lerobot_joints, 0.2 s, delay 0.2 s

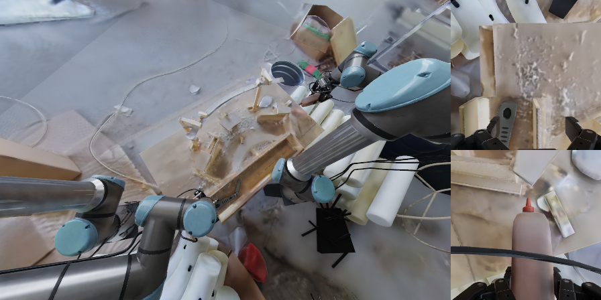R joints 52 -72 100 -118 -90 42, 534 -728 128, 0 0 -100, 99 17 0, 52. L joints -16 -91 124 -124 -88 -42, 22 32 120, 3 -2 -100, 89 45 2, 88. Camera 74 -3 765, 29 -13 -95, -17 -98 9
{"right_j1.pos": 51.6, "right_j2.pos": -71.9, "right_j3.pos": 100.2, "right_j4.pos": -117.9, "right_j5.pos": -90.2, "right_j6.pos": 42.2, "right_grip.pos": 60, "left_j1.pos": -15.7, "left_j2.pos": -91.1, "left_j3.pos": 124.4, "left_j4.pos": -123.8, "left_j5.pos": -88.3, "left_j6.pos": -42.4, "left_grip.pos": 100}

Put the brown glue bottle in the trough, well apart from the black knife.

{"right_j1.pos": 51.7, "right_j2.pos": -73.7, "right_j3.pos": 100.8, "right_j4.pos": -116.7, "right_j5.pos": -90.2, "right_j6.pos": 40.3, "right_grip.pos": 14, "left_j1.pos": -15.7, "left_j2.pos": -91.1, "left_j3.pos": 124.4, "left_j4.pos": -123.8, "left_j5.pos": -88.3, "left_j6.pos": -42.4, "left_grip.pos": 100}
